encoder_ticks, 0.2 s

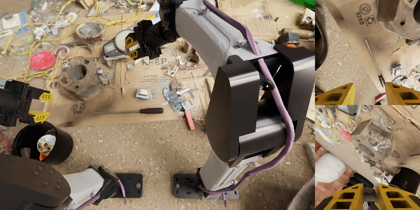R joints 16 107 91 -47 -48 78, 383 84 192, 10 79 -60, -74 -35 -58, 15. L joints 51 85 78 -84 22 -22, 200 300 183, 29 -24 -93, 90 -25 35, 33. Camera 38 -9 573, 39 2 -92, 1 -100 -2
2229,3264,3081,1513,1504,2940,15,2633,3012,2941,1088,2300,1802,33

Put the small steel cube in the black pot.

2229,3264,3081,1512,1504,2940,9,2595,3040,2942,1062,2427,1733,32
